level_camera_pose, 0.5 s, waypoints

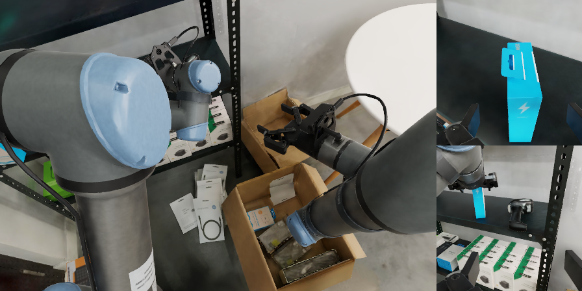R 73 614 441, -67 24 71, 73 1 68, 87. L -280 642 632, -66 53 53, 63 0 78, 88. Camera 1536, -9 86 50, 99 10 0
R518654360433524571573501568087 L430661408434553553563500578088

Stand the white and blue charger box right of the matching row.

R518654360434524571573501568088 L424666413434553553563500578083
